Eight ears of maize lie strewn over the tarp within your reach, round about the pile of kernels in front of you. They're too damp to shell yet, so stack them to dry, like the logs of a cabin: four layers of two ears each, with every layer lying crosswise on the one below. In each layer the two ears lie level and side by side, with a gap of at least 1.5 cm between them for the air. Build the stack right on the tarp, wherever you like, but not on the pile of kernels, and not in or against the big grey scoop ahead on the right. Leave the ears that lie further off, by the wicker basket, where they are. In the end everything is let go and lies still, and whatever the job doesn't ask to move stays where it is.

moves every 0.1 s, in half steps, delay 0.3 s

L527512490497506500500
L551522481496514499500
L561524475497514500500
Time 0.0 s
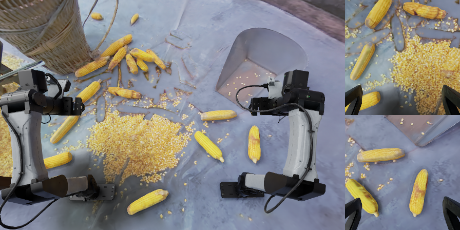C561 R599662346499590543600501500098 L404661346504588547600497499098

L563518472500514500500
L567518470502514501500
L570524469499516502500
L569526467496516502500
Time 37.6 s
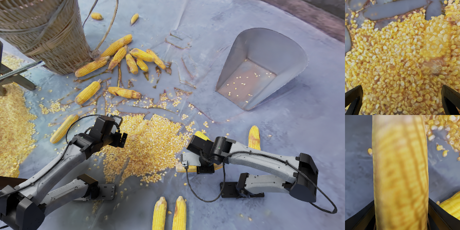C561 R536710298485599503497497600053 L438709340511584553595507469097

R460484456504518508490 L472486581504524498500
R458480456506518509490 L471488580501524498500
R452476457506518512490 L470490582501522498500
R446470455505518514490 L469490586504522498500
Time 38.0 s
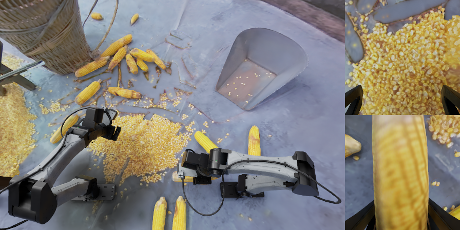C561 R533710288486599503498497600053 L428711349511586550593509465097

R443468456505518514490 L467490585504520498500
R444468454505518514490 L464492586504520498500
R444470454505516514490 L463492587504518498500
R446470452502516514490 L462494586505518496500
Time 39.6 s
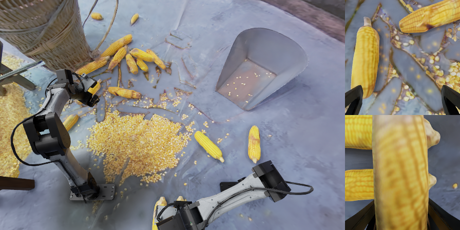C561 R513712248490599509507492599053 L393708398516585550585514449097

R459474465501510513490 L471516560504512495500
R463476473499508514490 L479520549502510494500
R465480480499508514490 L484526543502510494500
R469482482501506513490 L486530539502508494500
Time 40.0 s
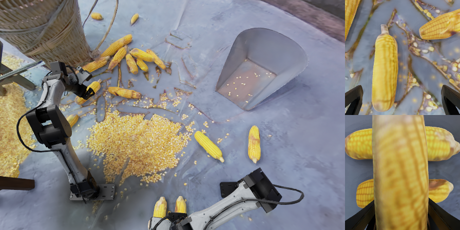C561 R508712240490599509508492599053 L386708407517585550584515447097

R469480482501506513490 L486532532500508493500
R467478483499504514490 L490530527498506493500
R468476486499504514490 L491528526500506493500
R468476486499504514490 L493528527500506493500
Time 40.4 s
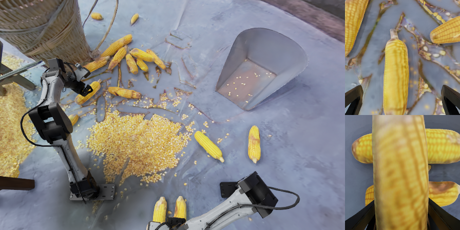C561 R507714237491599510509491599053 L383709413517584551582516445097

R468476486499504514490 L491530526500506493500
R468476486499504514490 L492532524500506493500
R468474489499506514490 L494530518499506492500
R470472493499506514490 L501528513499504492500
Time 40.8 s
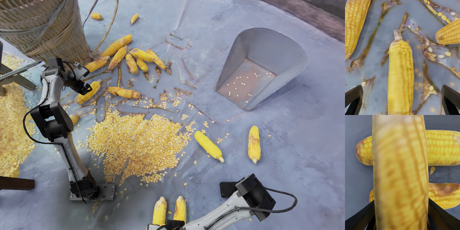C561 R506715235491599510509490599053 L381709415517584551582516445097

R472470494499504514490 L501526513499504492500
R474470495499504514490 L502526511499504492500
R474470495499504514490 L502526511500504493500
R474472495499504514490 L503526510499504492500
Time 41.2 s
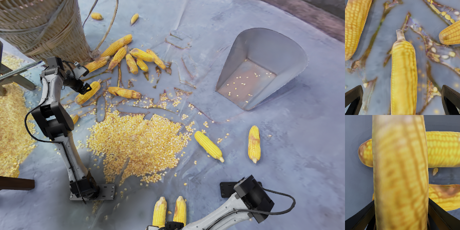C561 R506716234491599511510490599053 L380710416518585550582516444097

R480476497499504512490 L502526507498504493500
R487484501498502509490 L501516506
R493488500 L500504503
R496490499 L500494503
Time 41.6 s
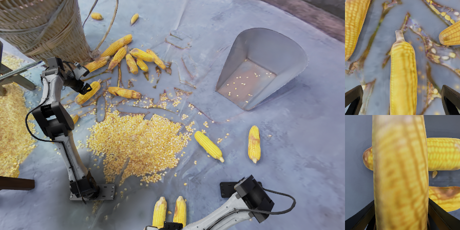C561 R504714234488599511511491599053 L380712417520584550581514444097

R498490499 L502494501
R500492500
R500492500
R500492500
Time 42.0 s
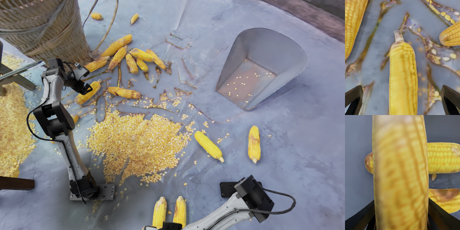C561 R503713234486598511512491599053 L380713418522584550581513443097

R500492500
R502494501
hold
hold
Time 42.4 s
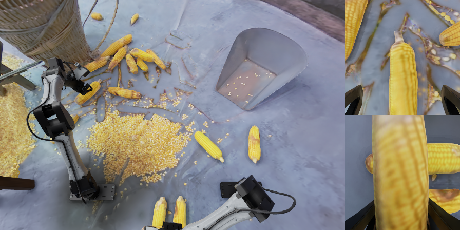C561 R502713234485598511512491599053 L380713418522584550581513443097

hold
R502504501
R502504501
R502504501
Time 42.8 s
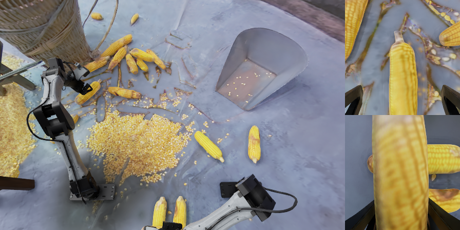C561 R502712234484598510512492599053 L380713418522584550581513443097

R502504501
R502504501
R502504501
R502504501
R503520500498500499490 L494532501497500500500
R503538500496500499490 L492562501493498500500
R509550502495500496490 L490586503491498498500
R514536505496500495490 L488608499487498498500
R513518502496500495490 L487612498485498497500
R509506502 L485596497490496497500
R507506500 L486560499494498498500
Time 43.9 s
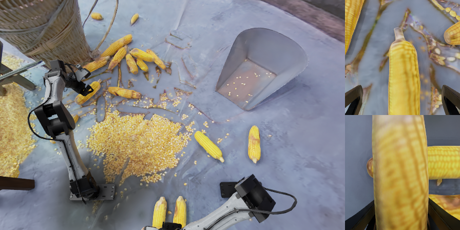C561 R502717233482598508512494599053 L380719419522585549581512443097

R507506500 L490528497
R507506500 L491510498
R507506500 L493502500
R503504502 L494502501
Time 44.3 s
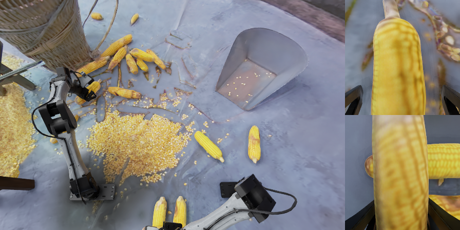C561 R502718233482598508512494599053 L379733418523587544582507443097

R502504504 L494502501
R502504504 L494502501
R502504504 L496502502
R502504504501500498516 L499502502502500501460
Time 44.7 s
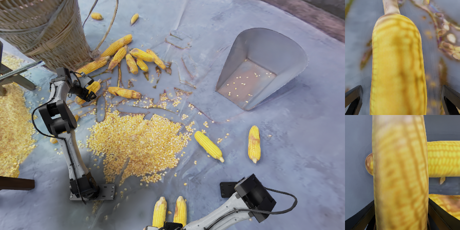C561 R503718233483598507512495599053 L378733418523587544582507443097

R502504504501500498516 L499502502502500501460
R502504501501500498514 L500500503500500500460
L501502498499500502460
L500500500500500500460
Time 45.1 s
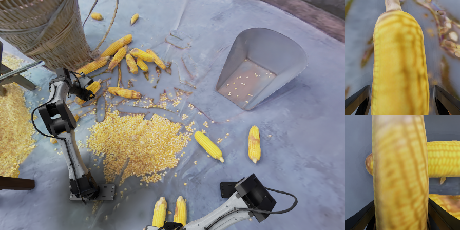C561 R503718233483598506512496599061 L378734418522587544582508443068

L500502500500500500460
L500502500499500502460
R501476498 L504476498
R501452498 L504450498502500501490
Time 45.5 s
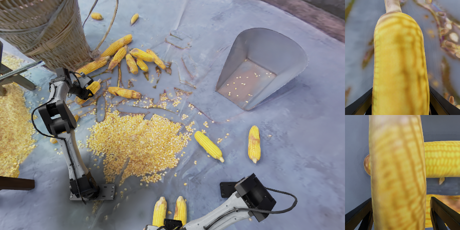C561 R503718233484598506512496599068 L378734418522587544582508443057

R492414501 L508406496
R482388501495504506500 L512368497508504503490
R484402525494508508505 L524356491515508503490
R484430548492512507505 L533350489524512505490
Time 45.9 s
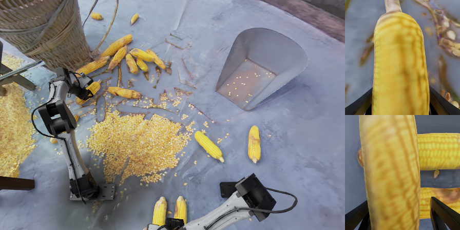C561 R505714235488599509512492599068 L378733416523589540582504443057

R494456562494514501500 L543356475520514503490
R497474565494512498513 L558370461519516501490
R503484564494512498512 L568390451518518499490
R509492569495510496506 L576410444517518497490
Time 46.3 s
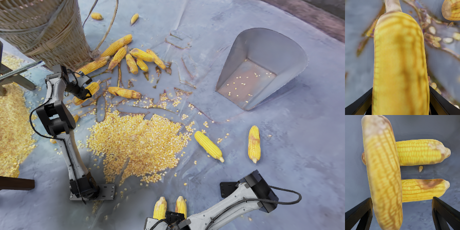C561 R505703241488599509517493598072 L380726411524590536581502442057

R515500571495512494513 L577418443517520497490
R517502567496510492512 L577420443517520497490
R519502566496510492506 L576418444518520496490
R518502563495510494500 L576420444520518497490
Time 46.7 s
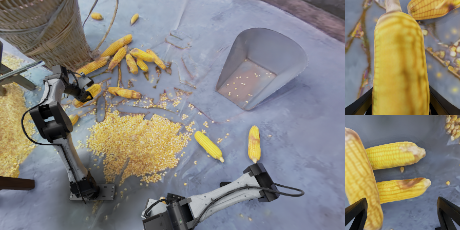C561 R505700255491599508526495596091 L388719400526591533577502436057

R520502564495510494500 L574422443521518495490
R521502563495510494500 L575428441518518496490
R521502560495510494500 L577432440516520495490
R522502558493510492500 L577436440516520495490
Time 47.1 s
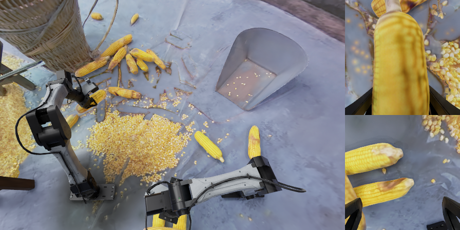C561 R507700265494600507533495594097 L396717390528591532573501431057

R523504557493510492500 L574438440518520493490
R525504553494510495500 L574440440518520493490
R526502552494510495500 L575442439518520493490
R528500550494510495500 L575444439515520493490
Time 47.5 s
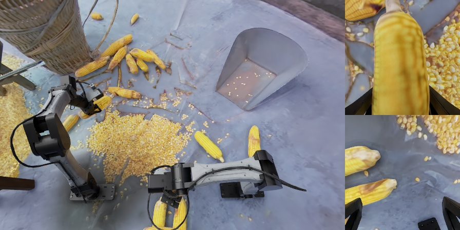C561 R511701278499600506541495591097 L407714377531591529566501425057

R528502550494510495500 L575448439515520493490
R529504549495508494500 L575450436513518492490
R528504546494508495500 L574456430512518491490
R530504544494508495500 L574458430512518491490
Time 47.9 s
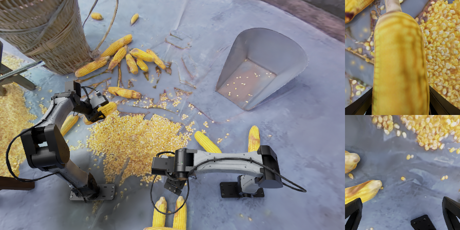C561 R515701288502600504548495587097 L416711367534590527560502420057

R531504543494508495500 L573460427510518490490
R530504540494508495500 L573460427509518492490
R532506538494508495500 L572462426507516490490
R533506537492508497500 L571466428507514490490
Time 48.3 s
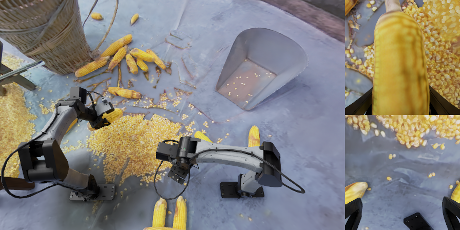C561 R520702296505600503553495584097 L424709357536590525553503415057

R531506535492508497500 L568468428506512489490
R531504533492506497500 L566472427504512491490
R532504531492506497500 L565472426504512491490
R532506531494506498500 L563474425503512492490
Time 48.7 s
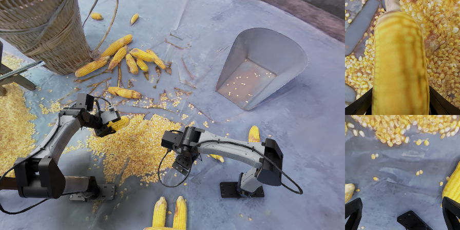C561 R526702305508600500560496580097 L436706344539589521543503410057

R531506528494506498500 L560476425503510492490
R530504527494506498500 L559478427502510491490
R531504525494506498500 L557480425500508493490
R531506525494506498500 L557480425500508493490
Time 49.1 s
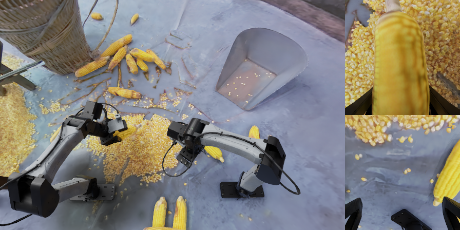C561 R530703310510599497563496577097 L445705334542589518535503406057

R531506523494504498500 L556480424500506493490
R531504523494504498500 L553482428499504494490
R529504521494504498500 L551484428499504494490
R527504520494504498500 L551484428498504493490
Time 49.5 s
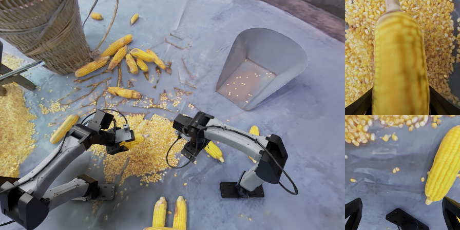C561 R536704316511599495567496574097 L456703321544589513524503403057

R529506519494504498500 L549484430498502493490
R527508517494504498500 L550482432500502493490
R527508517494504498500 L551482434500500493490
R525508516494504498500 L552480436502500491490
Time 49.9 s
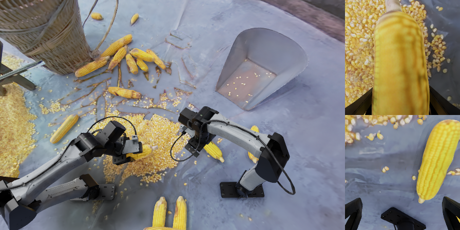C561 R541704320512599493570497572097 L464702310544589509516502401057

R525508516495502496500 L552478439502500491490
R525510513495502496500 L554478440499500492490
R525512513495502496500 L557476443499500492490
R523514512494502495500 L562468443501500488490
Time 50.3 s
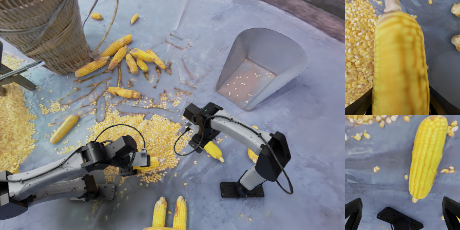C561 R545704324512599492572497569097 L472702297544590504507501400057

R521514513495502496500 L569460444502500484490
R519514514495502496500 L570456442502500484490
R518518513495502496500 L570458442501500486490
R518518513495502496500 L571458441499500484490
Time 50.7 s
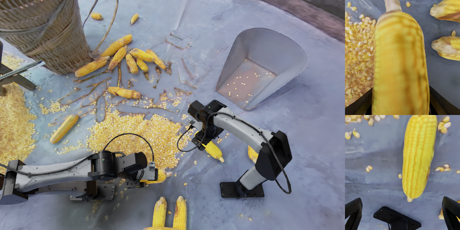C561 R549705326512599490574498568097 L479705285541591500500500400057

R517520510494502495500 L571458441499500484490
R514520511494502495500 L571458438499502484490
R510522510495500496500 L572458436499502484490
R510522510495500496500 L572458436497502483490
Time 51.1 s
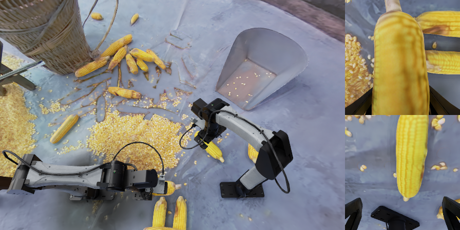C561 R552705328512599489575498566097 L488705274541591497494499400057

R508520509495498496500 L567474440497502483490
R507520508495500496500 L561486448497500483490
R505520506 L549494457499498484490
R505518504 L542488466498498486490
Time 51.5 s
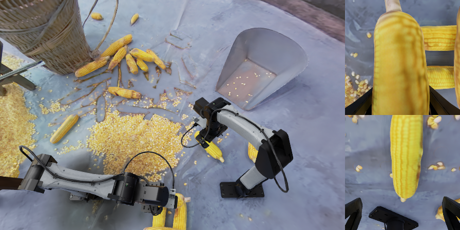C561 R553706329512599488575499566097 L498705264541591495489499401057

R505516504 L533486479498496486490
R502516504 L526488489498496486490
R502516504 L522488491499496484490
R502516504 L512494494501496488490
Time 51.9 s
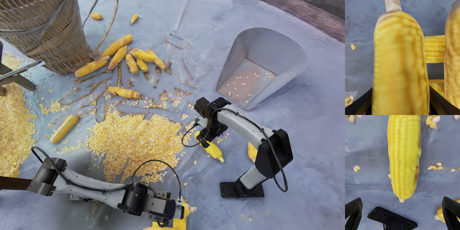C561 R554707329512599488575499566097 L503711257541591493486499401057

R503512502 L502504497502496494490
R503506502 L501508498501496496490
L504506498499496494490
L504504498500496493490
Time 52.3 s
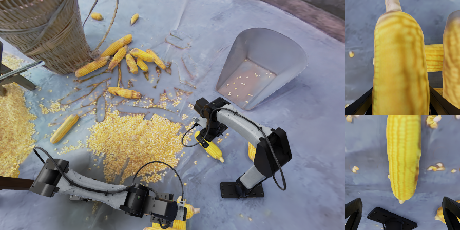C561 R554709330513598486575499566097 L506712256544589493487499401057

L502498497500496493490
L501492498500496493490
L502488497500498493490
L504486498500498493490
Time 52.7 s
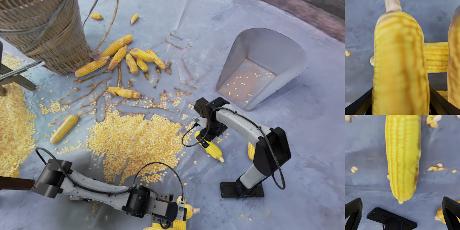C561 R554709330513598486575499566097 L506715256544590494487499401057

L504486498500498493490
L504486498500498493490
L501486498499498494490
L500486500
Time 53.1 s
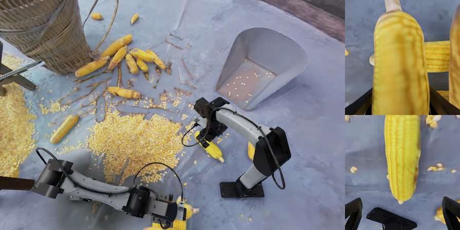C561 R554709330513598486575499566097 L506715256544589494487499401057

L500486500
L501486498
L501486498
L503490500
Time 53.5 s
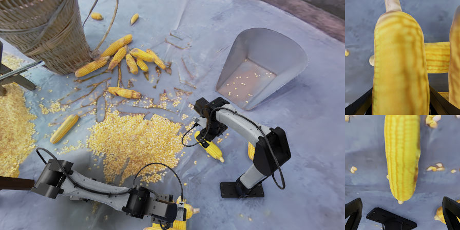C561 R554709330513598486575499566097 L506715256545589494488500401057

L502494501
hold
hold
hold
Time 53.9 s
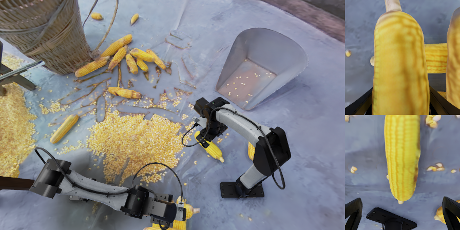C561 R554709330513598486575499566097 L506714255546588494488499401057

R499530502 L500514500
R499560502 L500528500
R504576498 L494542501
R506578495 L490536503
R505578496 L492526501502500507490
R504564495 L497518500
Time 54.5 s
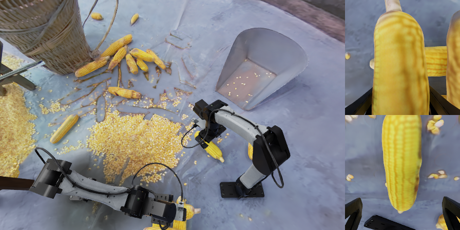C561 R554716331513598488575499566097 L507715255549587493488499401057

R505536494 L497516500
R502510497 L497516500
L497516500
L497516500
